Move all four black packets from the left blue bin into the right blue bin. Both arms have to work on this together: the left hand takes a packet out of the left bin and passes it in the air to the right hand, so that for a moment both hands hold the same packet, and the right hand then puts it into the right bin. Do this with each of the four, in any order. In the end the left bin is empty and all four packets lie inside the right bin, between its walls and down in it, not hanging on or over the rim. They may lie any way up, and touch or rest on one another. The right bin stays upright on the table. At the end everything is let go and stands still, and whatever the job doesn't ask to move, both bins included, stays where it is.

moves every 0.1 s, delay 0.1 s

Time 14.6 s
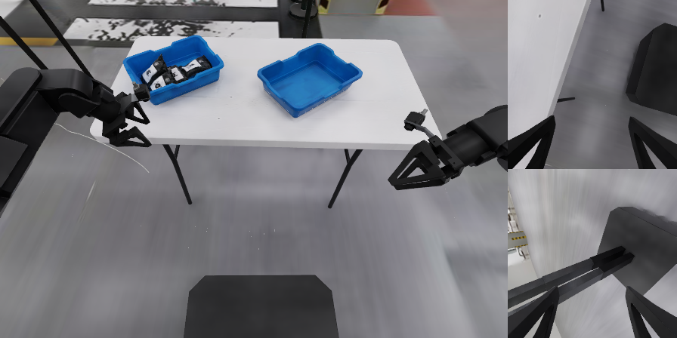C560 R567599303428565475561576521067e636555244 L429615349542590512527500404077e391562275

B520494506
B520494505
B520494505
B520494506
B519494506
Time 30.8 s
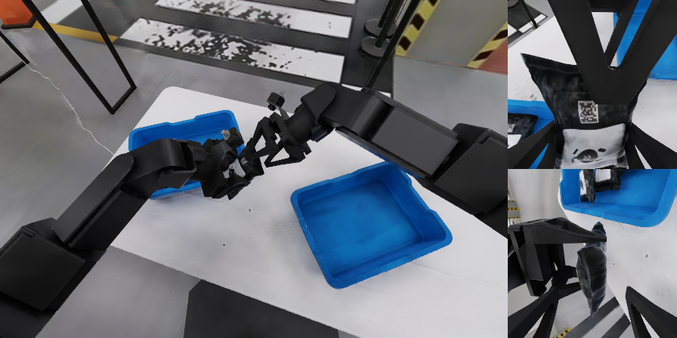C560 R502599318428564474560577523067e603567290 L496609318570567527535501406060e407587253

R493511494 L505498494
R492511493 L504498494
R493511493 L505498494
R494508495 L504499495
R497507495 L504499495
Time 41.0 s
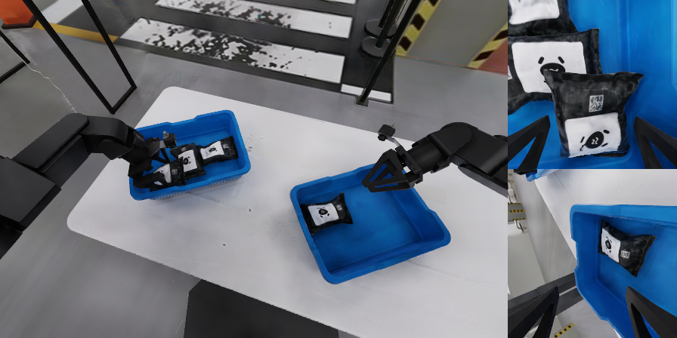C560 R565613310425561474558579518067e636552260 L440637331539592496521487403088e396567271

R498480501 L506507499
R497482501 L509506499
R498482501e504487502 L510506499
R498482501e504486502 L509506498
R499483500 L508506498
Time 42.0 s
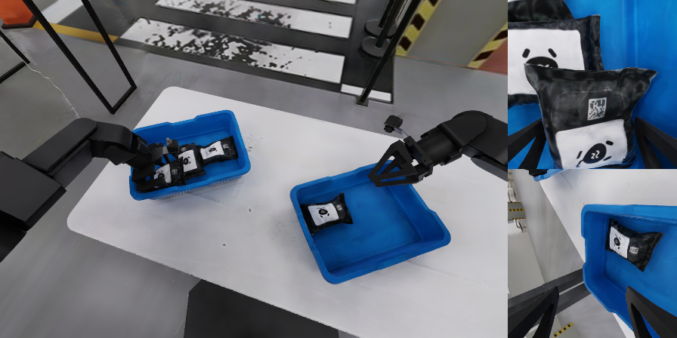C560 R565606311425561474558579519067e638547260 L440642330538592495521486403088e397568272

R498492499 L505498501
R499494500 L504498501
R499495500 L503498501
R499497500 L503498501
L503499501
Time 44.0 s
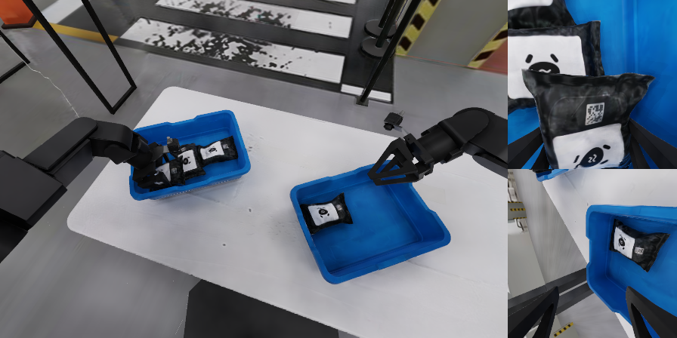C560 R564604311425561474558580519067e639546260 L441642331539592495522485403068e397567273

R487497501 L501484501500500499490
R481496501 L500472503
R478496501 L498463503501500499490
R474495500 L493460503503500499490
R472495501501498499500 L491461500502499499490
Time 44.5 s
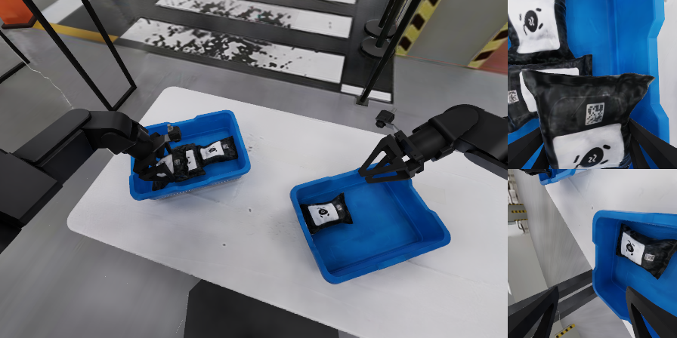C560 R558602311424560475558580517067e637547263 L446630332545589495521484404068e395565273

R469494501502498499500 L495463498501500498490e482477495
R478494501502498501500 L495477498
R479495500 L504483493501500499490
R477496502501499499500 L517485486500499496490
R468493502 L524483481501500494490
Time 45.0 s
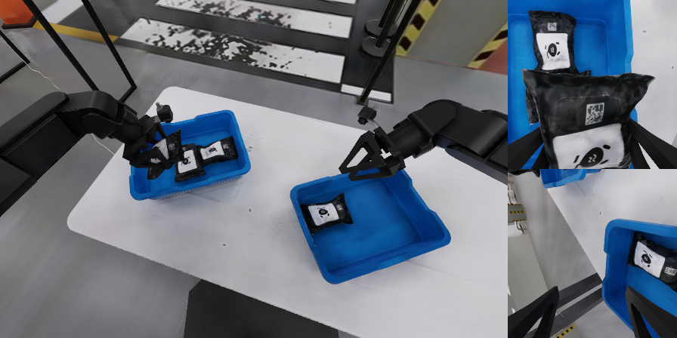C560 R548601312425562475559579518067e634550267 L450616333550586498522485404068e390560272

R477494500 L512493483500500497490
R480496500 L511497483500500498490
R478497502501500498500 L517496484500498496490
R470493502 L527496478500500494490
R476493500502497501500 L518499483499501497490
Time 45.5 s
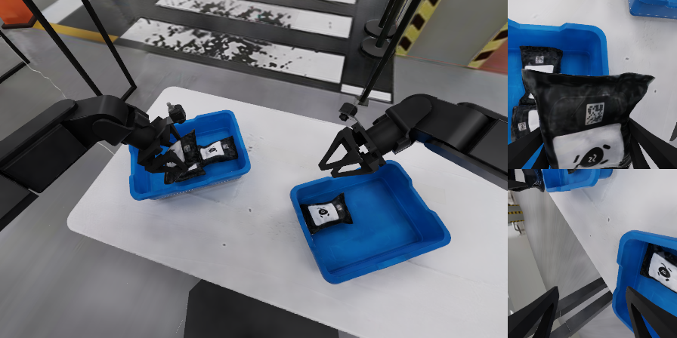C560 R537599313426563475560578518067e630553273 L462612327558581501523485404068e390562268

R479495500 L520498484500501496490
R477496503 L529497484500499494490
R470493502 L537498477500501493490
R477494500502498500500 L526499482500502496490
R480495500 L523497484500501496490
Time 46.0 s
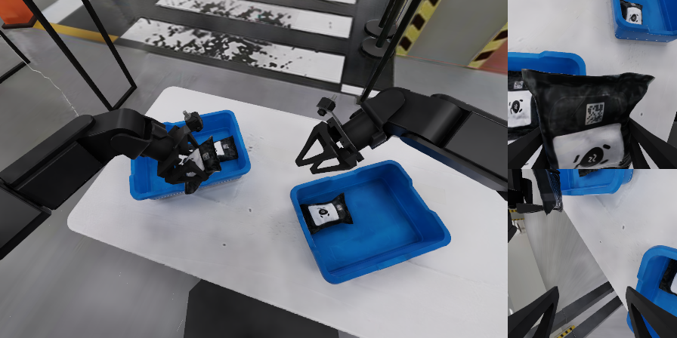C560 R526596313426562474559578519067e623557279 L474611321565576502522483404068e393568265

R477495503 L525497484500499495490
R470493503502498500500 L535498478500500493490
R477494500e483510511 L525499482500501496490
R480495501e484510509 L523498484500501496490
R476495503 L525498485501499495490
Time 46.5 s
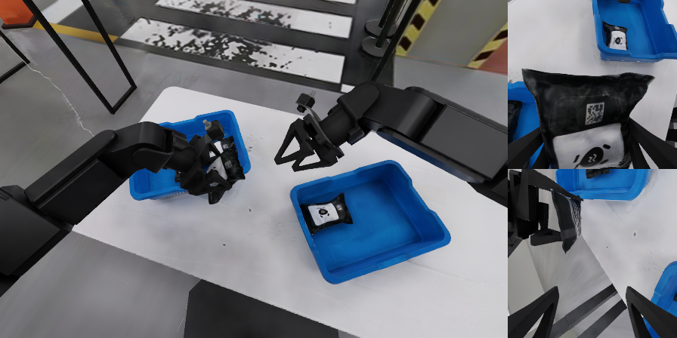C560 R517595314428564474561577521067e616559285 L487609316572570503522482404068e397575263

R470492503 L535498478500500493490
R479494503501499500500 L525498481499501495490
R485505499 L512498489
R486516494 L503501493
R485519489 L505501492
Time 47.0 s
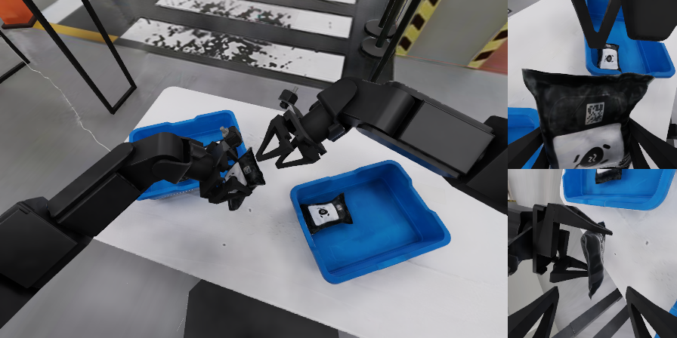C560 R507593314428564475560576522067e610562289 L498608312577564505521482404068e402580261

R488516490 L505501491
R491515492 L504502492
R491513495 L502503493
R490513494 L502504493
R491513495 L502503492
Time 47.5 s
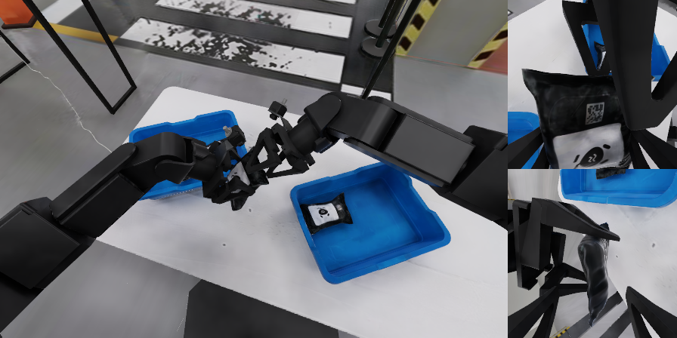C560 R503598311428564474560577523067e607565289 L499607312577563506522482404068e403581261

R494513497 L501503492
R494512498 L501503492
R494512498 L501503492
R494512498 L501503492
R496511498e494510495 L501502494
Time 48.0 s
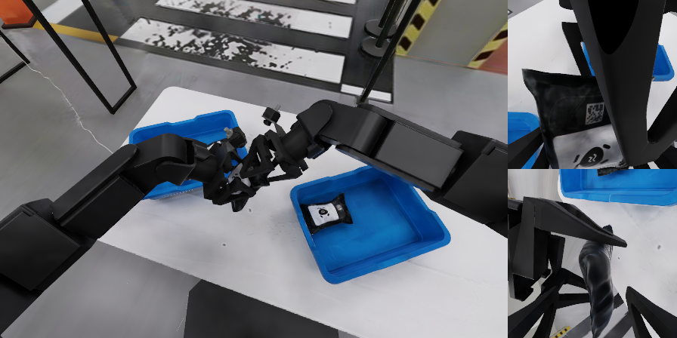C560 R500600309428564474560577523067e605567289 L500608311577564505522482404068e403581261

R498509499e495508495 L501501497
R498507499
R499504503
R499504504
R499504504
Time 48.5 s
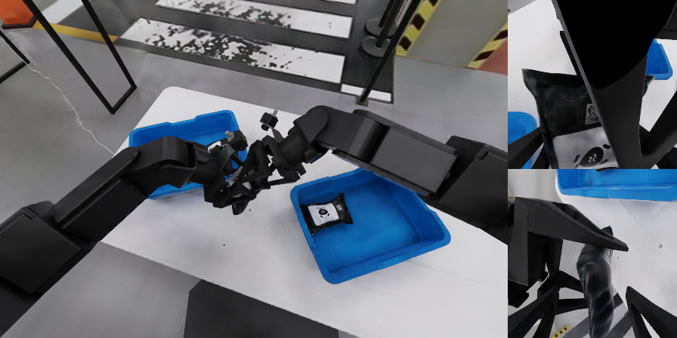C560 R499602308428564473560576523067e604569289 L500608310577564505521481404068e403581260

R499503502
hold
hold
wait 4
R499499499500500500494
R498500499500500500494
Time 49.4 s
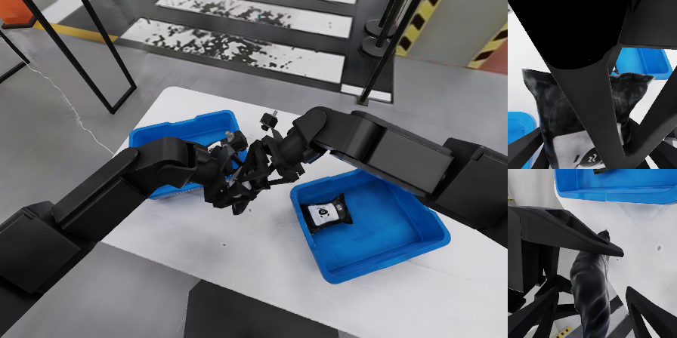C560 R499603309428564474561576522066e603570288 L500608310577564504521481404068e403582260

R498500499500500500489
R499500499500500500489
R500500500500500500489
R500500500500500500489
R500499500500500500489
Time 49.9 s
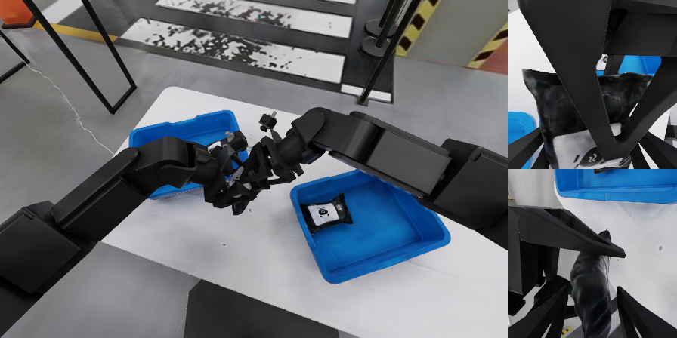C560 R498604309428564474560577522046e603570288 L500608310577564504521481404068e403582260

R500499499500500500489
R500499499500500500489
R500498499500500500489
R499496499501499500489
R499496499501499501489
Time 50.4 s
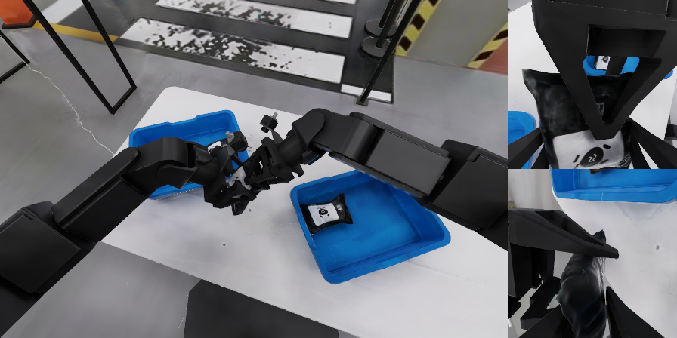C560 R499605309429565474562576521026e603570288 L500608309576564504521481404068e403582260

R498496499501499501489
R497496499500499501489
R497495499500499501490
R497496499501500501490
R497496499500500501494
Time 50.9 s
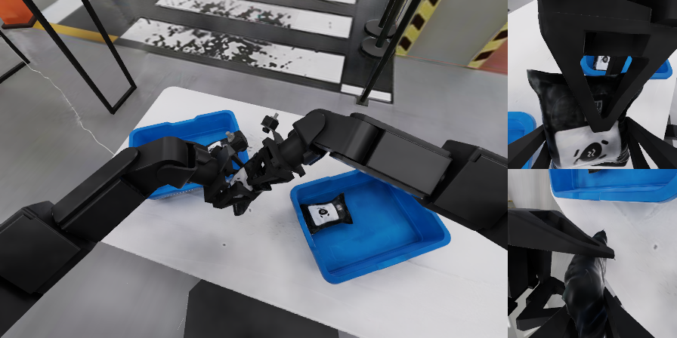C560 R500605309429565474562576521019e603570288 L500608309576564504521482404068e403582260

R497495499500499501494
R497496499501499501494
R497497498500500501504
R497497498 L500500501500500501522
R497496499 L500500501500500501522
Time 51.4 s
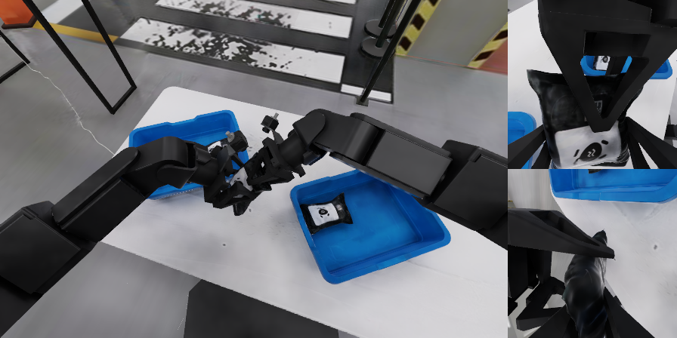C560 R500605309429565474562576521019e603570288 L500608309576564504521482404069e403582260

R498496500 L500499501500500500519
R507502502 L500498501
R509504504499502497500 L499499502
R508503504 L499498501
R505502503 L499498501
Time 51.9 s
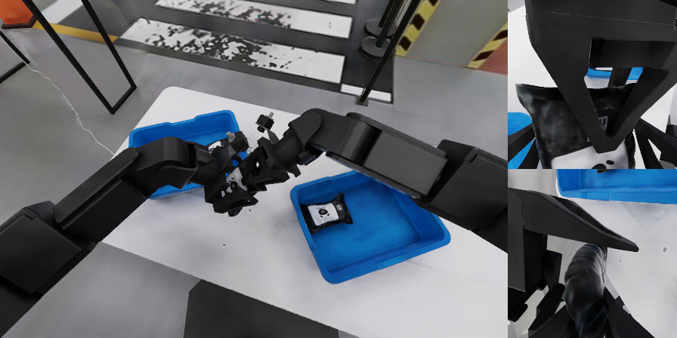C560 R497603308428564474560577522019e602570288 L500608309576564504521481404088e403581260

R517502505 L493492501
R531501508500500500500 L486487501
R541502512 L481483500
R529502509 L480488503
R526504501498503501500 L480491508501498503500
